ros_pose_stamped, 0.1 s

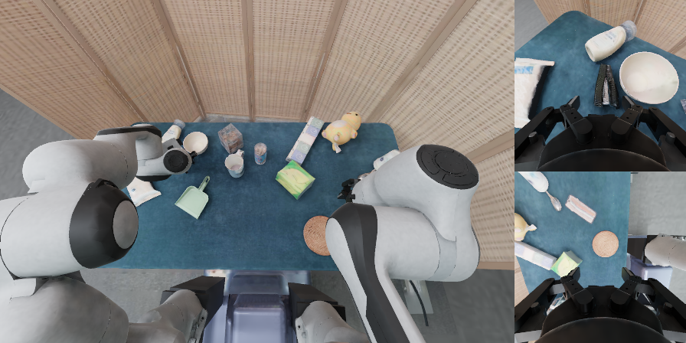R 334 -244 316, 0 0 -100, -100 -2 0, 85. L 582 364 54, 39 34 -85, 63 -78 -3, 85. Camera 213 -18 869, 39 4 -92, 7 -100 -1
right_pose: {position: {x: 0.3337, y: -0.2436, z: 0.3164}, orientation: {x: -0.714, y: 0.700, z: -0.001, w: 0.001}}
right_gripper: {position: 0.0849}
left_pose: {position: {x: 0.5823, y: 0.3641, z: 0.0540}, orientation: {x: -0.910, y: -0.316, z: -0.250, w: 0.102}}
left_gripper: {position: 0.0850}

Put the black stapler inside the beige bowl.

left_pose: {position: {x: 0.5875, y: 0.3598, z: 0.0382}, orientation: {x: -0.912, y: -0.316, z: -0.246, w: 0.085}}
